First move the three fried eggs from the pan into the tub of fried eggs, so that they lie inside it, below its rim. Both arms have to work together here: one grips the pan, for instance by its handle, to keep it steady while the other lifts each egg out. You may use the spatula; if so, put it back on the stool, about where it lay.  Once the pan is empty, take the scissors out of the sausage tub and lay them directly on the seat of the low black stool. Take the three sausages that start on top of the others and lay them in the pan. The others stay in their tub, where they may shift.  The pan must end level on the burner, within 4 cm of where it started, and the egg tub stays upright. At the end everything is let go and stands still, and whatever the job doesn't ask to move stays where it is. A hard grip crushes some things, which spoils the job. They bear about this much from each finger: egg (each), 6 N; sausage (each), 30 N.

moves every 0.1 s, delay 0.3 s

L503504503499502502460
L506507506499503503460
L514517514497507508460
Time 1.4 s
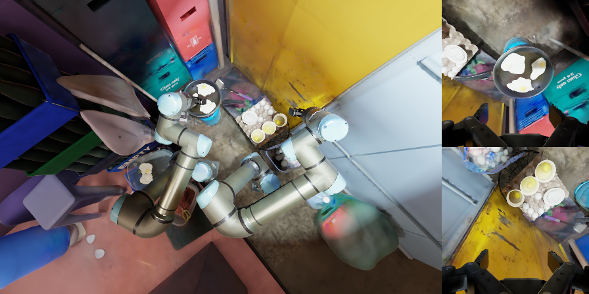C582 R580699318509587548401502515087 L449705340505589544401498516087

L520524520496510511468
L529537529493516516484
L533543533492518517491
L537548538492520519500
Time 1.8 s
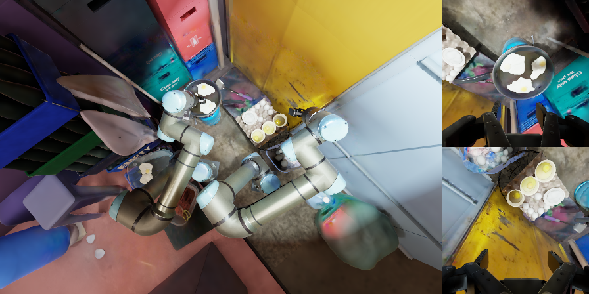C582 R580699318509587548401502515087 L452709343502591542403492522050

L537548539492520519500
L537549540492521519500
L536550539491521518500
L535550540492521517500
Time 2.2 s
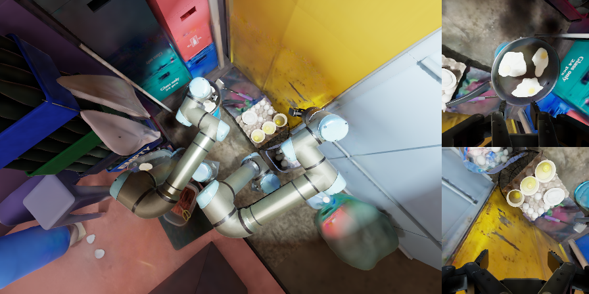C582 R580699318509587548401502515087 L463725355490594534414475544038

L535550540491520516500
L534551540491520516500
L534551540490520516500
L533553538491521516500
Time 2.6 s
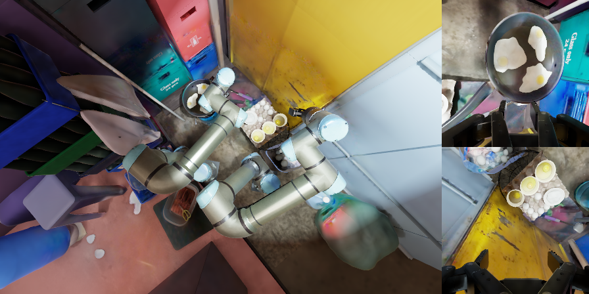C582 R580699318509587548401502515087 L476743369477593527436464568038

L533554537490521515500
L533557532490521515500
L533559530490521515500
L533561523490522515500
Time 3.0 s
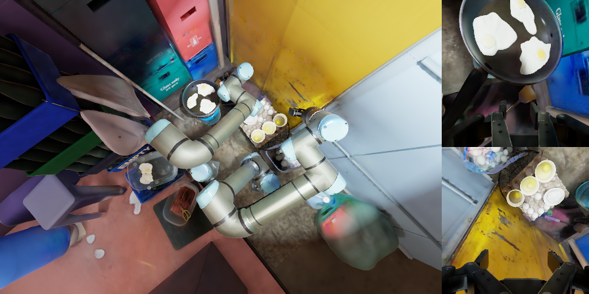C582 R580699318509587548401502515087 L488762383465591523463464585038

L533563520489523515500
L533564513489523516500
L532565510490523516500
L531565504490522515500
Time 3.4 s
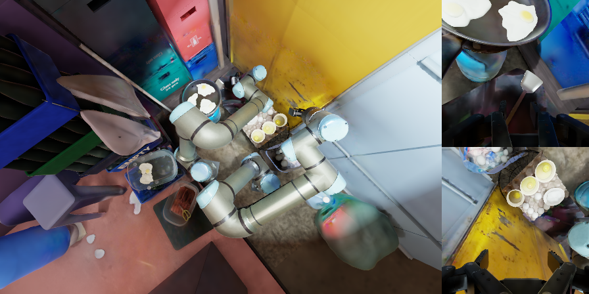C582 R580699318509587548401502515087 L500784393454586523494472596038

L530565502490522515500
L525556500491519513500
L521548500493516511500
L514531500495510507500
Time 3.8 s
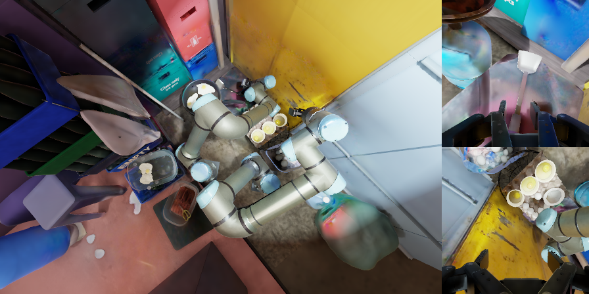C582 R580699318509587548401502515087 L511807396445579526526487596038

L511522500497507505500
L505509500499503502500
L502505500
hold
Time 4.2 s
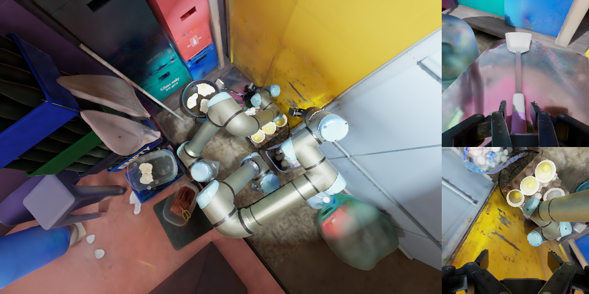C582 R580699318509587548401502515087 L518823396440575530544499590038

hold
hold
L498504501
L497508501
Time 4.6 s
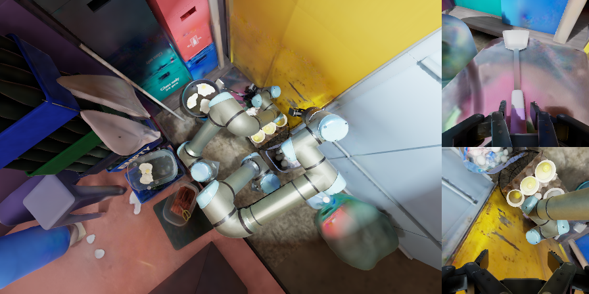C582 R580699318509587548401502515087 L519825396440574530545500589038

L494513502
L493515501
L493515502
L495513501500499500500
L497508501
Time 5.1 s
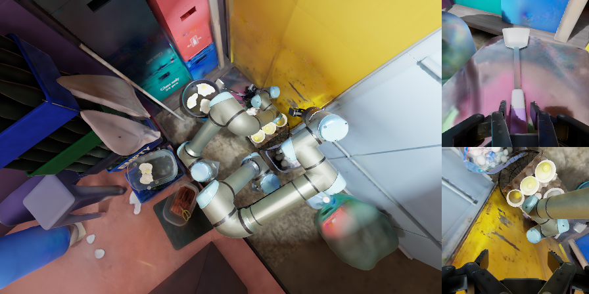C582 R580699318509587548401502515087 L517828397440574530545500589038

L499503501
hold
hold
hold
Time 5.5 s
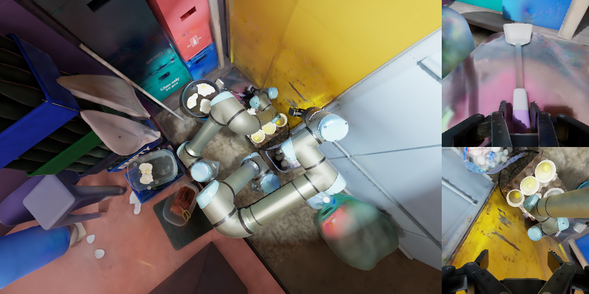C582 R580699318509587548401502515087 L515831397440574530545500589038

hold
L500501500
L500502500
L500502500
L500502500
L500502500
L500503500
L500503500
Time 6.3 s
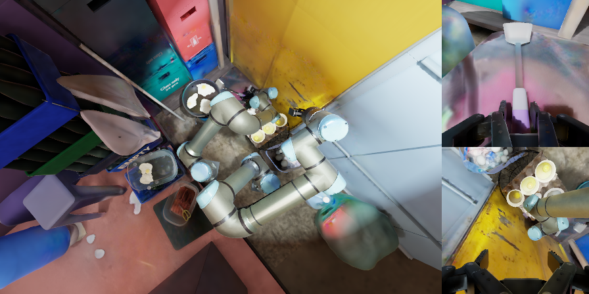C582 R580699318509587548401502515087 L516832397440574530545500590038

L500503500
L501502500
L501502500
L501503500
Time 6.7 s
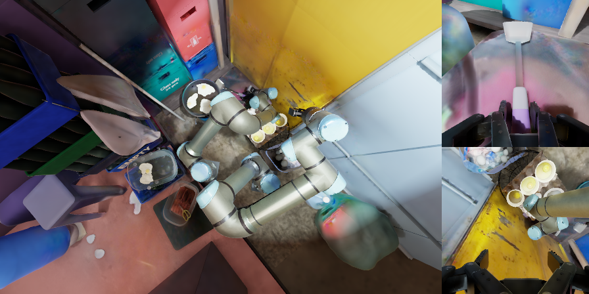C582 R580699318509587548401502515087 L515833397440574530545500590038

L500503500
L500503500
L500500500
hold
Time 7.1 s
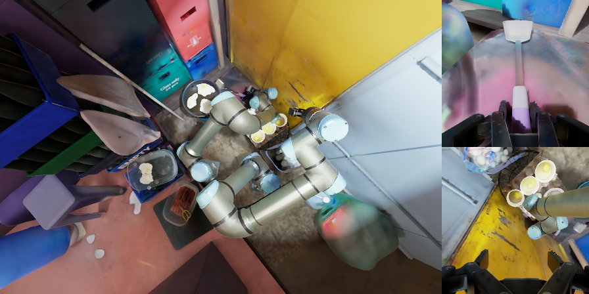C582 R580699318509587548401502515087 L516834397440574530545500590038

L500499499
hold
L500498499
L500497499
L500497499
L501497500
L501498500
L501498500
L501497500500500500462
L500498500500500500462
L500499500500500500463
L500499500500500500475
L500499500500500500475
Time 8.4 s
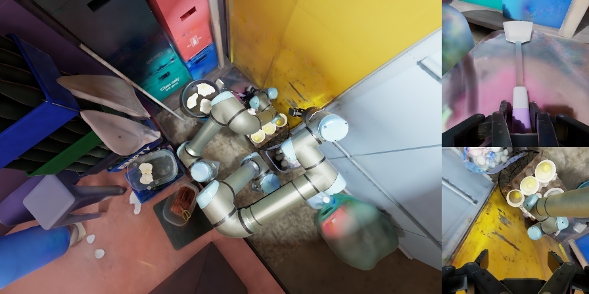C582 R580699318509587548401502515087 L516833397440574530545500590031

L500499500500500500475
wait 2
R500500500500500500467 L500494500501500501490
R500500500500500500467 L500488500501500502490
R500500500500500500470 L497473500502501504490
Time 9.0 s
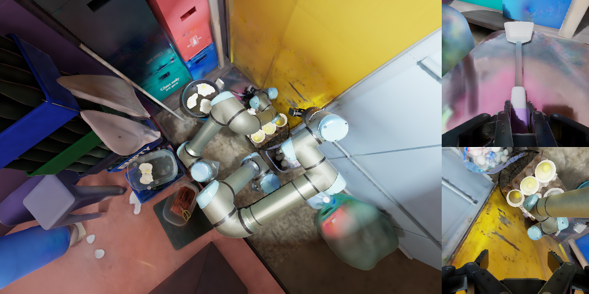C582 R580699318509587548401502515087 L516833397440574530545500590025

R500500500500500500487 L496463500501502505490
L488448500498505503490
L481442499494508500490
L473434499492511498490
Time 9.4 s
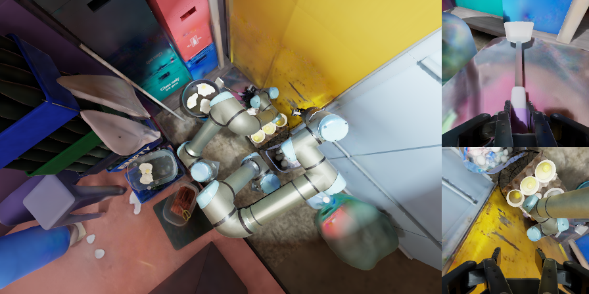C582 R580699318509587548401502515055 L515827397438572531545500589025

L473432498491511497490
L471431496491512496490
L470431494491513496490
R496503502499502502500 L468433490491514496490
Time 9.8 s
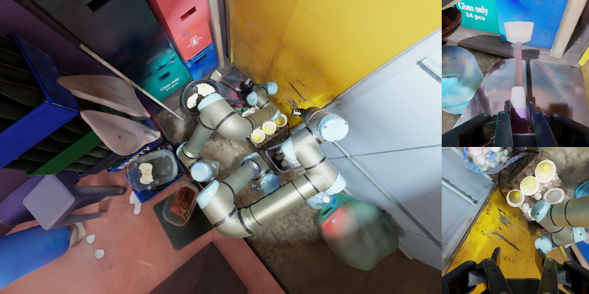C582 R580699318509587548401502515055 L508805397441574533554506584025

R493507504498504505500 L468434487491515496490
R482516510496509512500 L467438478490515496490
R475522514494512516500 L466440473490516496490
R463530520490518522500 L465444464489517497490
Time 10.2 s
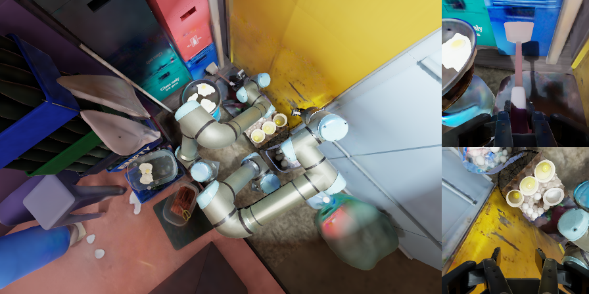C582 R579699318508588548401500516055 L498780394450580533568512573025

R458534523488521525500 L464447460489517496490
R453536526486524528500 L464453454488517496490
R452536526486524527500 L463456453487517495490
R452535527485524526500 L462458451486518495490
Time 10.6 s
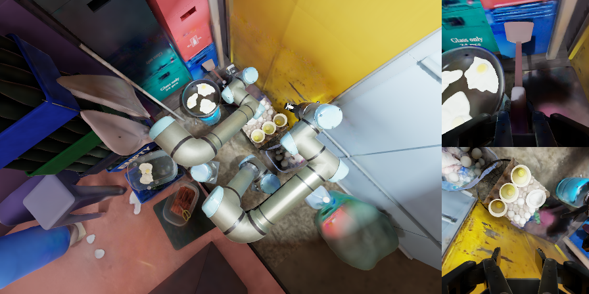C582 R569708324496592539408482534055 L486759383461587531582517555025

R452534527484524525500 L461458451485518495490
R452533528483524525500 L459460450484517495490
R451532529482524525500 L458460451482517494490
R451531530482524525500 L457460452480517492490
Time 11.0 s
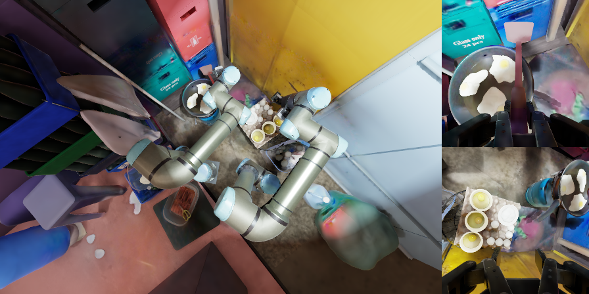C582 R552721333475593526432463564055 L472742366473593523593518533025

R452530530481523524500 L456460453479517492490
R453529530481523524500 L455462454478516491490
R453529530480523523500 L455464455477516491490
R453528531479523523500 L469493470483511493490
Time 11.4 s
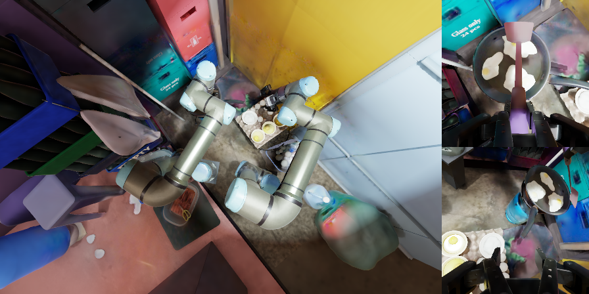C582 R534732344452586517467465588055 L457728348484599505599515508025

R453527531478522523500 L484522484491506496490
R461534525483516518500 L496534496497501499490
R469541518488511513500 L498524499
R481545508495504506500 L500510501
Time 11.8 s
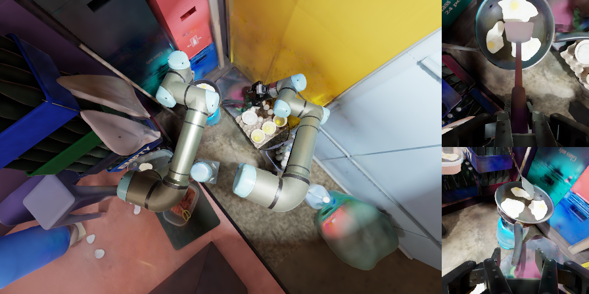C582 R517742355433573513503485599055 L444719334493598483599505489025

R487543504498502503500 L500506500
R493531501
R494522501
R497509500
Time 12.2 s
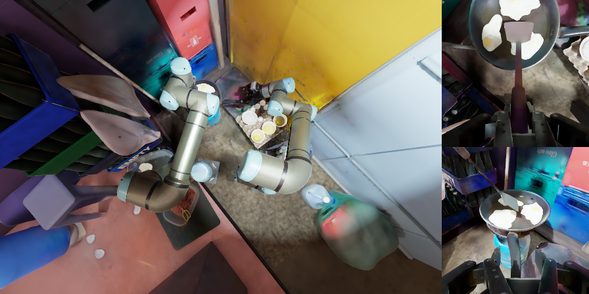C582 R507757361424564513517500599055 L443727333494598482599504488025

R498505500
R500500500
hold
R498503499
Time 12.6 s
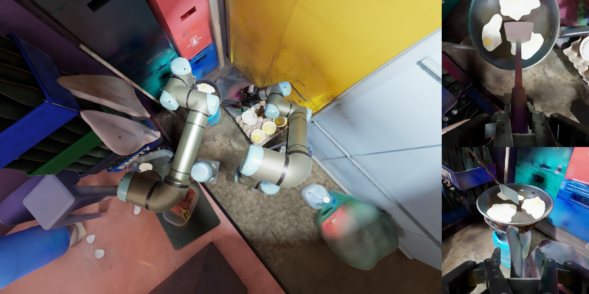C582 R505764361424564513517500599055 L443727333494598482599504488025

R497507499
R495514499
R494519499
R495522498
R497521498
R499517499
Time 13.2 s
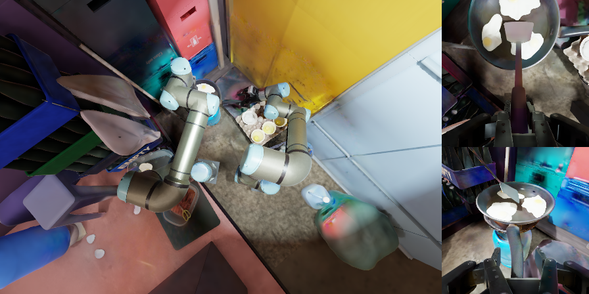C582 R504767361424564513517500599055 L443727333494598482599504488025

R499514500
R499508500
R500504500
hold
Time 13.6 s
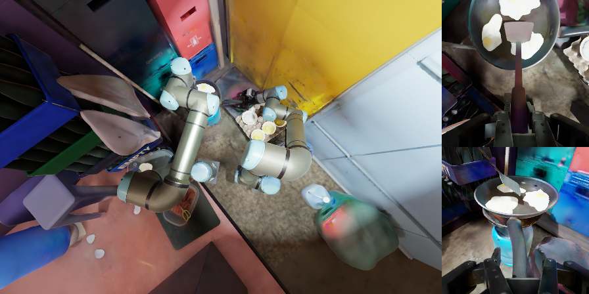C582 R503774360424564513517500599055 L443727333494598481599504488025

hold
R500500500500501500460
R500500500500501500460
R500500500500501500460
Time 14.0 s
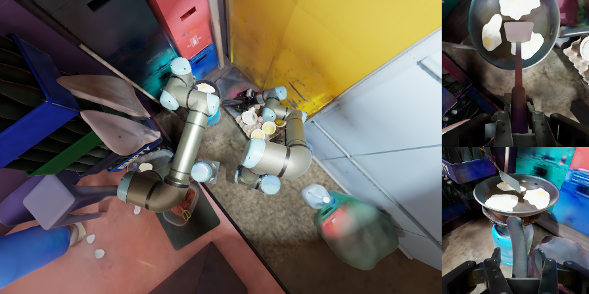C582 R503775360424564513517500599055 L443727333494598481599504488025

R500500500500500500464
R500500500500500500471
R500500500500500500471
R500500500500500500471
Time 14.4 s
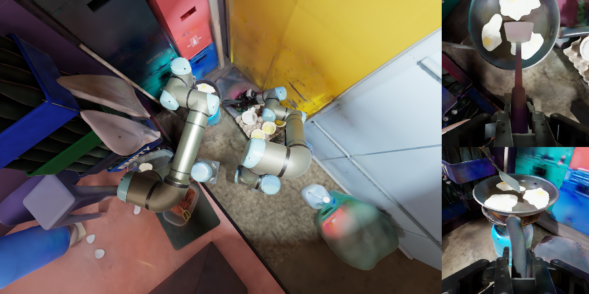C582 R503776360424564513517500598029 L443727333494598481599504488025

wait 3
L499506501
L498512502
L497520502
L497523502
L497520501499500499490
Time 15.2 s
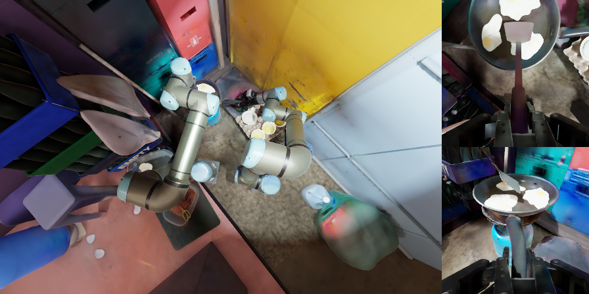C582 R503775360424564513517500598029 L443729333494598481599504488025

L499514501
L499515496504500499490
L499519491509500499490
L498523487514500499490
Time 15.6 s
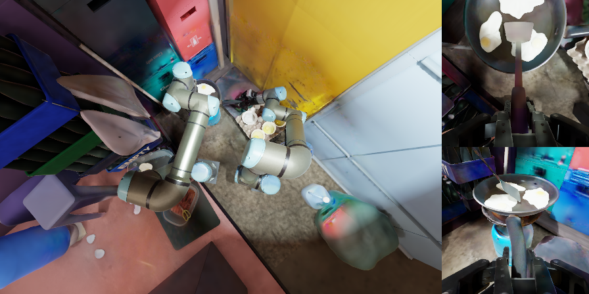C582 R503775360424564513517500598029 L442736334495598481599503488025

L499524488515500498490
L496526493515502498490
L494527498515503498490
L491525506513505498490
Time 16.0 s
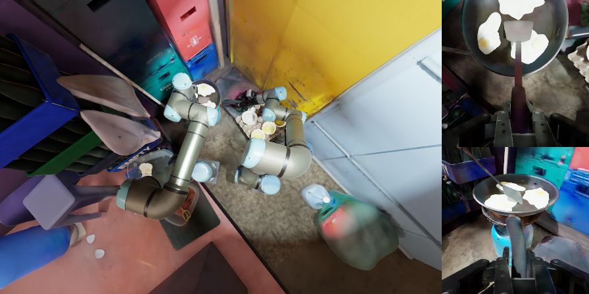C582 R503775360424564513517500598029 L441743331496600492599503488025

L491523511512505498490
L490519516510506499490
L492518517509505499490
L493518515509503498490
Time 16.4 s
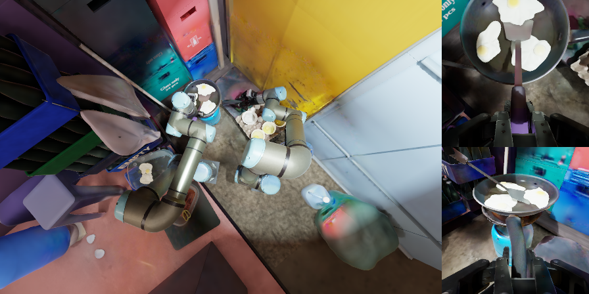C582 R503775360424564513517500598029 L439753331499599510599503485025

L496520511510502497490
L498521504512501497490
L499521500513501498490
L499508495512500498490
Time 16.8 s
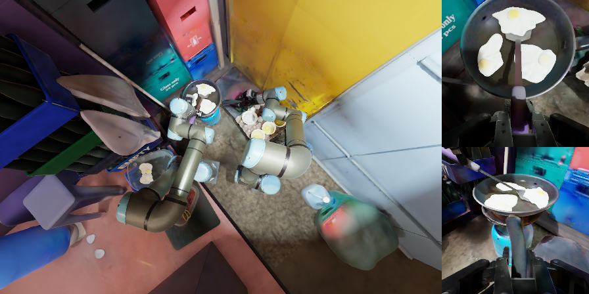C582 R503775360424564513517500598029 L436760336502598522598503480025

L498496492510500498490
L498479490507500498490
L497473489505500499490
L498473491
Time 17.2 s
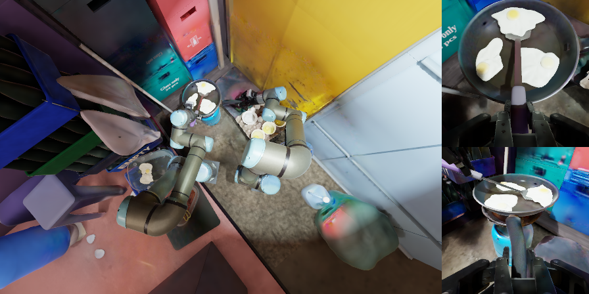C582 R503775360424564513517500598029 L436765336505593536598503479025

L499479494
L500490497
L500495499
hold
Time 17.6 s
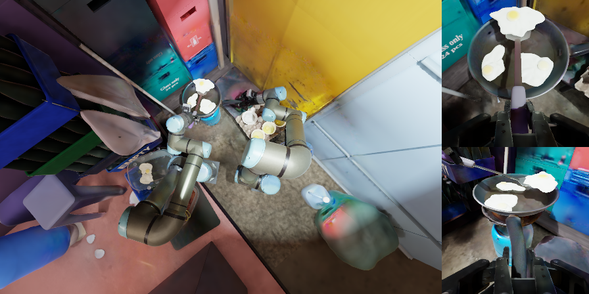C582 R503775360424564513517500598029 L435757332506591541598503479025

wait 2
L500497495501501499490
L501496490501503499490
L502493474501507499490
L502490463501510500490
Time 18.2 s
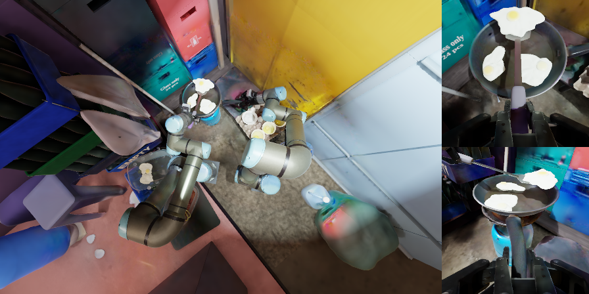C582 R503775360424564513517500598029 L435755332506591541598503479025

L501486445501515500490
L500484437501518499490
L494486429501519499490
L488489429501518500490
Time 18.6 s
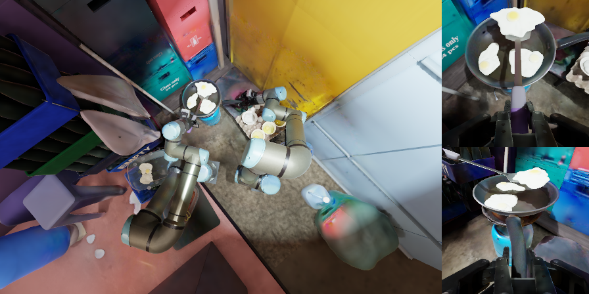C582 R503775360424564513517500598029 L435753322510590542596503470025

L480493431500516501490
L476495435499514501490
L471496444499510501490
L469497452499509501490
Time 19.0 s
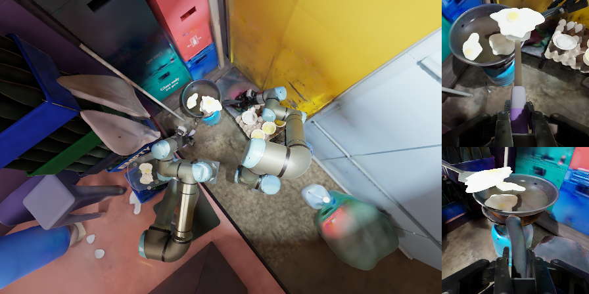C582 R503775360424564513517500598029 L433748297520590539586503449025

L462499458499508501490
L457501459499508500490
L449503458499507500490
L445505456500506499490
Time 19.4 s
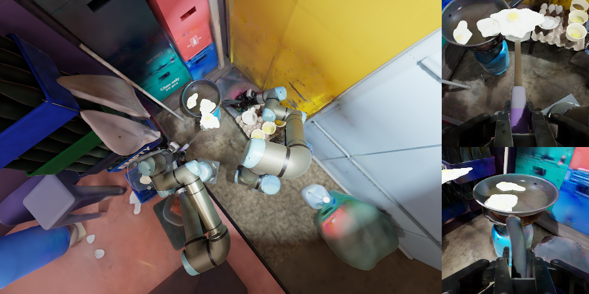C582 R503775360424564513517500598029 L422747276524591535578503438025

L443506454500503499490
L443506452
L445506451
L445506450501498500490
